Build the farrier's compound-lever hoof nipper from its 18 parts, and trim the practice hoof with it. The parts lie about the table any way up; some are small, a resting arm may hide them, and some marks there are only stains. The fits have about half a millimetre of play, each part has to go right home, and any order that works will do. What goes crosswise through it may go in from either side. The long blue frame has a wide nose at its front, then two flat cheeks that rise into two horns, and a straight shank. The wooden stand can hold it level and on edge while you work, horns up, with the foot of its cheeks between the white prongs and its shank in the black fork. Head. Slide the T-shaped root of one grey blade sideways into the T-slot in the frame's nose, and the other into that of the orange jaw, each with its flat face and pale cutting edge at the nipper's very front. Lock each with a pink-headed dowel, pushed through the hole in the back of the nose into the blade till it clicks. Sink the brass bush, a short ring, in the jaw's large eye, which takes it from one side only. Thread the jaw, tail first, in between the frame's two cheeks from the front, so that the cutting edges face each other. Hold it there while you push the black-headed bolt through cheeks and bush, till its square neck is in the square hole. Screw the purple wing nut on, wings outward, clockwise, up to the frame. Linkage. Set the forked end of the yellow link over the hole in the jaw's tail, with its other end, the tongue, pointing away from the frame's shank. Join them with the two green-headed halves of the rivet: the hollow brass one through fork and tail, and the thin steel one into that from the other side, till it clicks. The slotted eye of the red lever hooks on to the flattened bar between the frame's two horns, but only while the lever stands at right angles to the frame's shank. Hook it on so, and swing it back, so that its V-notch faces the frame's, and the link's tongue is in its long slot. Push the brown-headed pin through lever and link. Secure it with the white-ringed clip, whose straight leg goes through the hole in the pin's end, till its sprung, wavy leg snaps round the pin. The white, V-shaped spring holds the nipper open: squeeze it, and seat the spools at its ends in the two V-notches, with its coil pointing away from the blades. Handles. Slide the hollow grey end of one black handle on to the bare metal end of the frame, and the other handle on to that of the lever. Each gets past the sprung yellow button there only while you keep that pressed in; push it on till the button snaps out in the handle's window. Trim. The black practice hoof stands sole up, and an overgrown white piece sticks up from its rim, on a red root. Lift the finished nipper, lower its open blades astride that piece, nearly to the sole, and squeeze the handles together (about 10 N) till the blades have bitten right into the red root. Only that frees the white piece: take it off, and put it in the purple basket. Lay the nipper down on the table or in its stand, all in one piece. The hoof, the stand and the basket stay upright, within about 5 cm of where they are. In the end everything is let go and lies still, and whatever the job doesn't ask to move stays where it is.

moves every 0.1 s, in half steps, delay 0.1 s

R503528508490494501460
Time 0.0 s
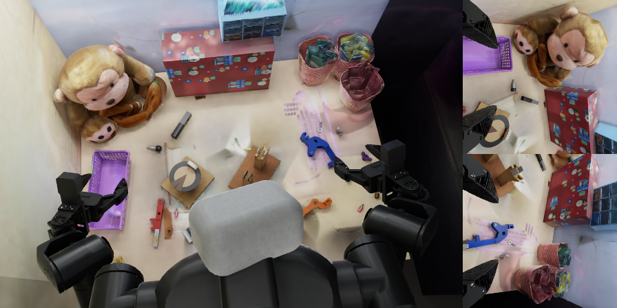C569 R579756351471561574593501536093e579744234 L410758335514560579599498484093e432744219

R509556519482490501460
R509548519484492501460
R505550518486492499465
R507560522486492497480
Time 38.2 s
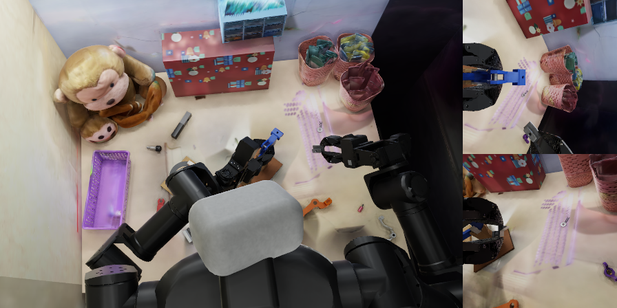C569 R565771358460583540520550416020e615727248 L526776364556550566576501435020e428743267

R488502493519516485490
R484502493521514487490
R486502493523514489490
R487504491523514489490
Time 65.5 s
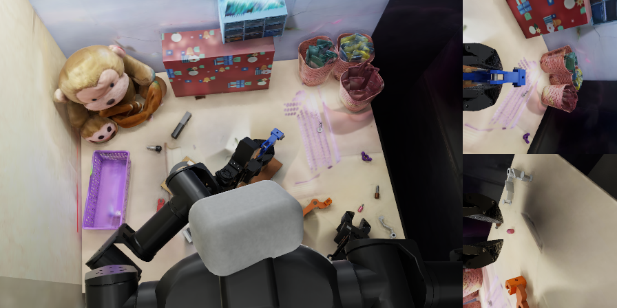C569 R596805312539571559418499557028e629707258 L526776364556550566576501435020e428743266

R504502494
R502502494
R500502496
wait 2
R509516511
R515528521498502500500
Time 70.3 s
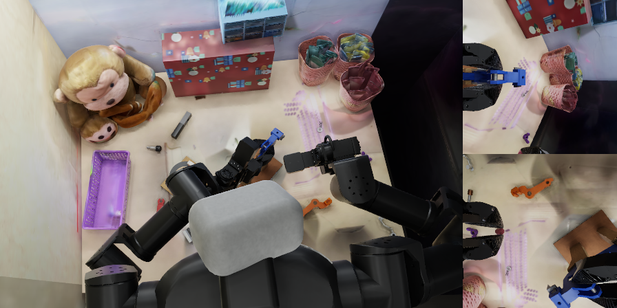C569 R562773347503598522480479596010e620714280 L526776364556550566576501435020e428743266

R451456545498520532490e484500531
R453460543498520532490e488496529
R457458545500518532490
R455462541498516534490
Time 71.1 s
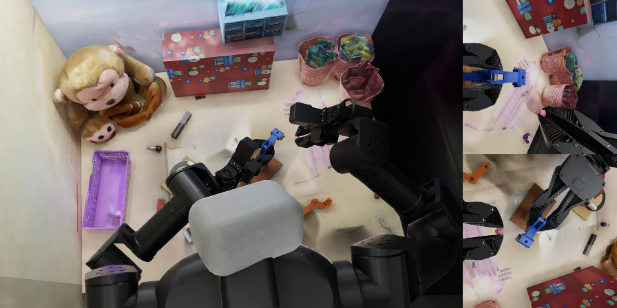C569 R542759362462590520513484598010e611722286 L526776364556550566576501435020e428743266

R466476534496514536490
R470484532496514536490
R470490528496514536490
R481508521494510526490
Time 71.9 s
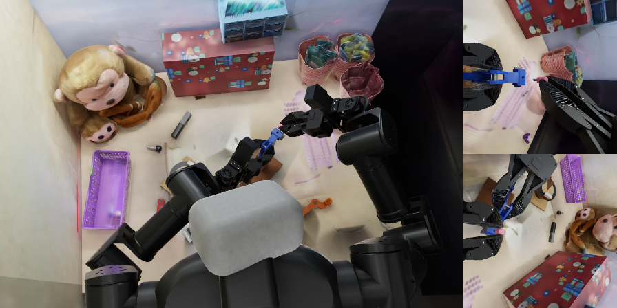C569 R532759370434572522529498596010e600733282 L526776364556550566576501435020e428743266

R498510504
R500510502
R502508502
R502510502
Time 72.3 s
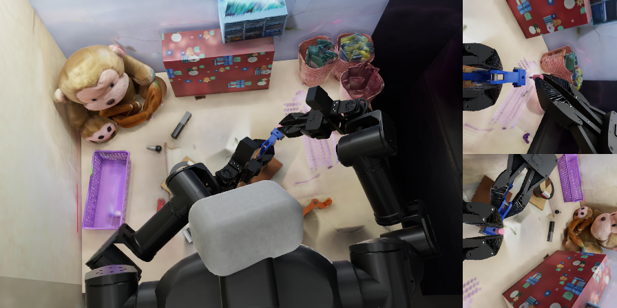C569 R531761371432570523530499595010e598735280 L526776364556550566576501435020e428743266

R502510502
R502510502
R502506500
hold
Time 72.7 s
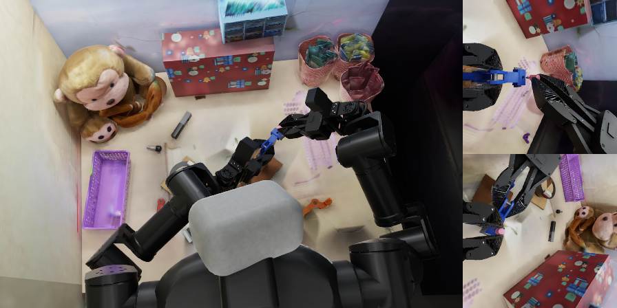C569 R531763371432570523530499595010e598735279 L526776364556550566576501435020e428743266

hold
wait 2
R496498500498502500490
R492500497
R492498497
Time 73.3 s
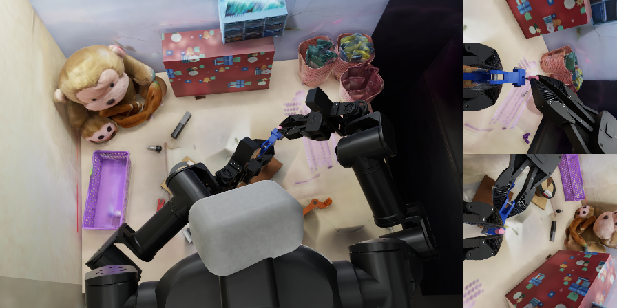C569 R531764371432570523531500595010e598735279 L526776364556550566576501435020e428743266

hold
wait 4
R500502500498500502490
R500504500
R500506500
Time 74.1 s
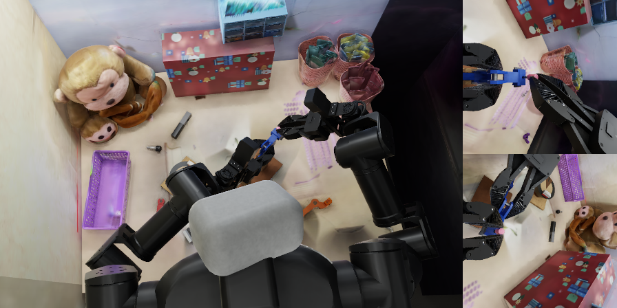C569 R531764370432570522531500595010e598736279 L526776364556550566576501435020e428743266

R500506500
R500508498
R500508498
R502506500
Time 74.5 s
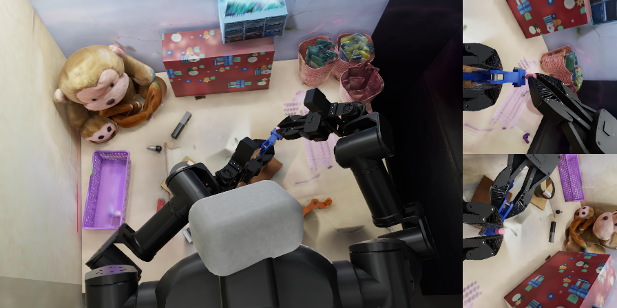C569 R530765370432570522531500595010e597736279 L526776364556550566576501435020e428743266

R502504500
hold
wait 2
R500506498
R500510500
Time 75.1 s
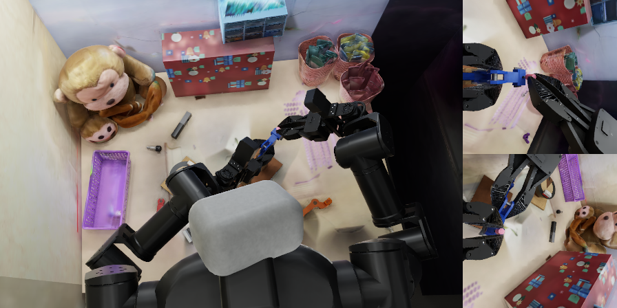C569 R531765370432570522531501595010e597736279 L526776364556550566576501435020e428743266

R500510500
R500500500
R500500500
hold
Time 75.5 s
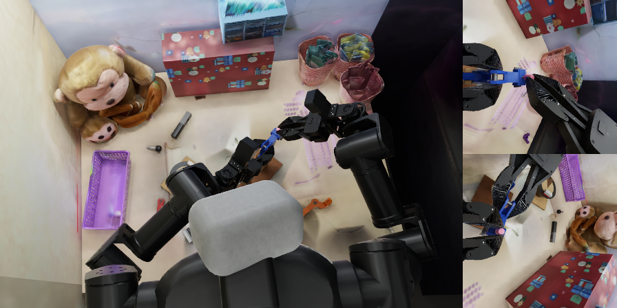C569 R531766370432570522532501595010e597736278 L526776364556550566576501435020e428743266

hold
R500504500
R500508500
R500510500
R500510500
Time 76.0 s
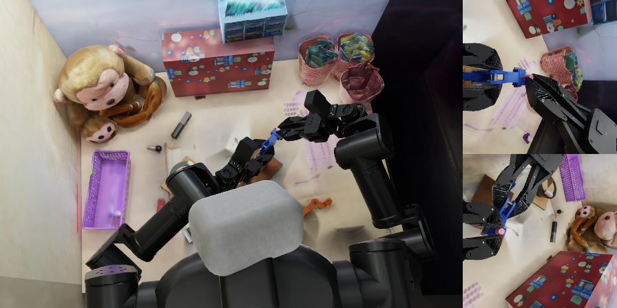C569 R531767370432570522531501595010e597736278 L526776364556550566576501435020e428743266

R500512500
R500510500
R500500500
hold
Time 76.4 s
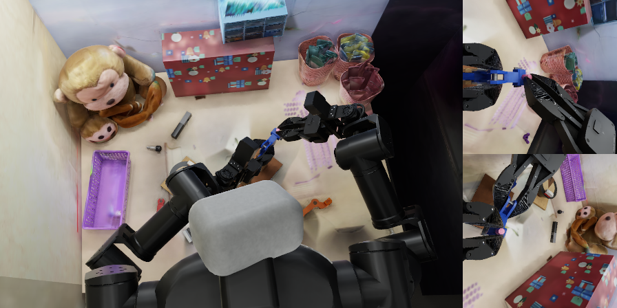C569 R531768370431569522531500595010e597736278 L526776364556550566576501435020e428743266

hold
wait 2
R500506500
R500510500
R502510498
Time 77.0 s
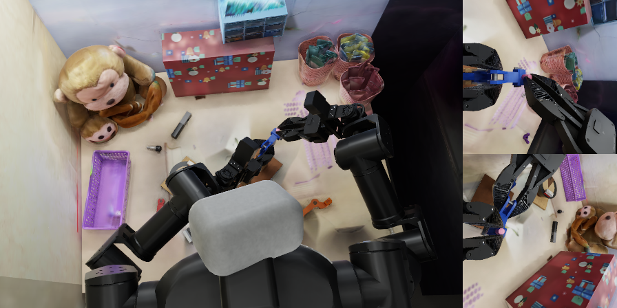C569 R531768370431569522531501595010e597736278 L526776364556550566576501435020e428743266

R500500500
hold
hold
hold
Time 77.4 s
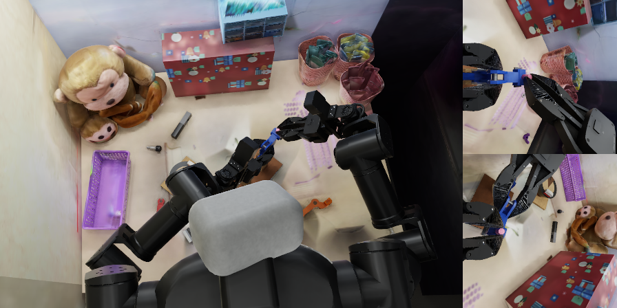C569 R531768371432569522531501595010e597736278 L526776364556550566576501435020e428743266

hold
R500502500502498500514
R500502500502498500514
R502502500500500500512
R502500500500500500505
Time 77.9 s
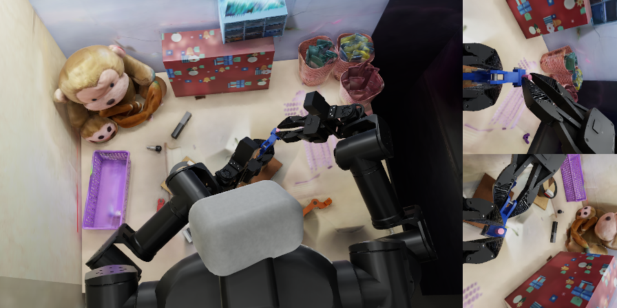C569 R530768371431569522531500595020e597736278 L526776364556550566576501435020e428743266

hold
hold
hold
hold
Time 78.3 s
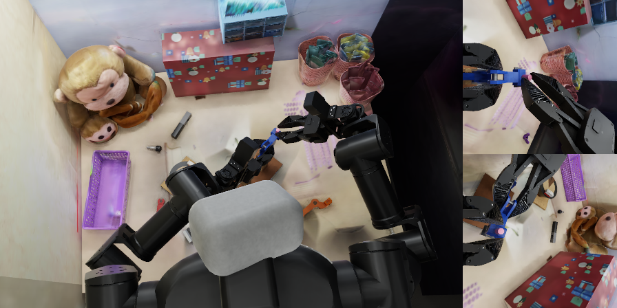C569 R530768371431569522531500595023e597736278 L526776364556550566576501435020e428743266

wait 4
L500500500500500500524
L500500500500500500524
L498500502500500500521
L493496508502498500509
L493496508
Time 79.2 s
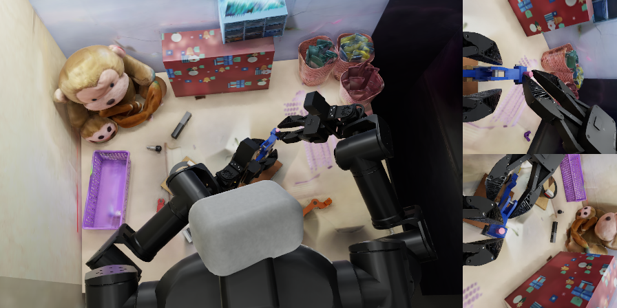C569 R530768371431569522530500595023e597736278 L527776363557550565575501434042e428743266

L496496506
L496498504
hold
hold
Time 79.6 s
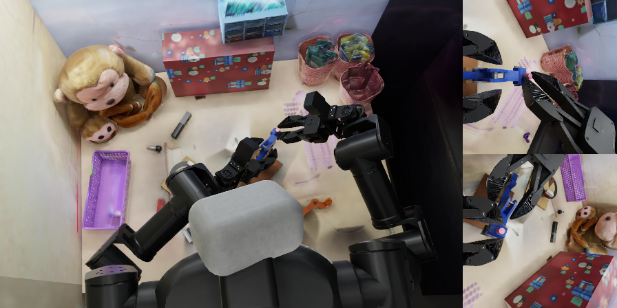C569 R530768371431569522530500595023e597736278 L526776364556550566575501434043e427743266

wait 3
L489488485
L476478470
L468474462
L468472462
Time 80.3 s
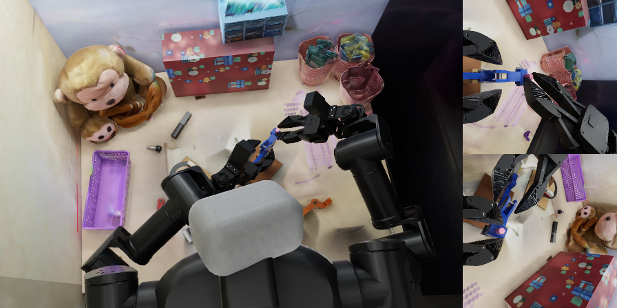C569 R530768371431569522530500595023e597736278 L523773360556550566576501435043e424743264

L480476471503508488495
L489482481504518476495
L483494485504520476500
L481496487504520476500
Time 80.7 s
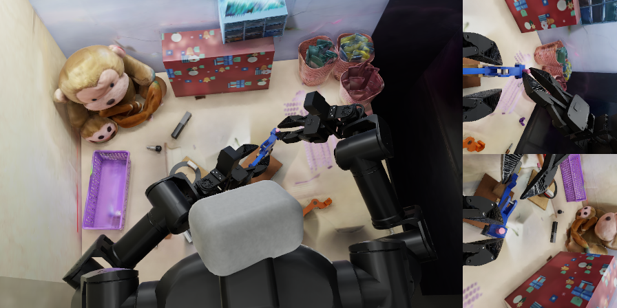C569 R530768371431569522530500595023e597736278 L520767355568541561569494428039e415741258

L485496485504520474500
L483496487504518474500e482494471
L483498487504518474500
L485496487504520472500
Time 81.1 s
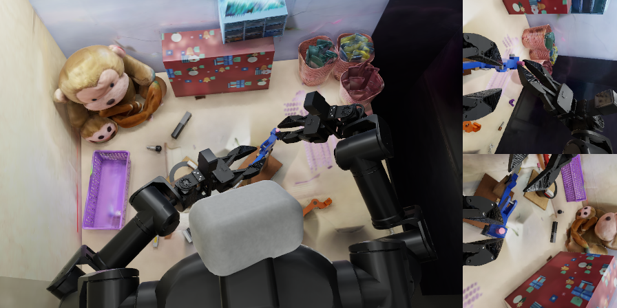C569 R530768371431569522530500595023e597736278 L519763351583523551555485418039e409738253

L483500485506522476500
L481504483509520481500
L477508478515522487500
L478512473519524489500
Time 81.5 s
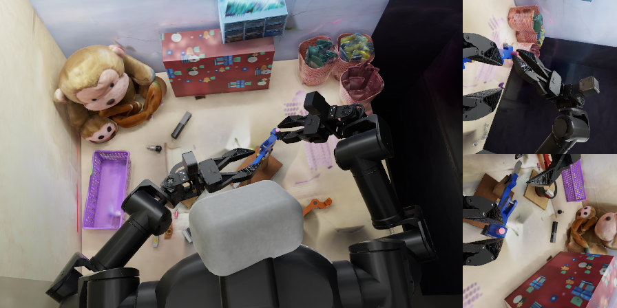C569 R530768371431569522530500595023e597736278 L516761346593505537537483409039e409739252

L478512475520524493500
L480516473522522497500
L480518475526518504500
L480524473527516510500
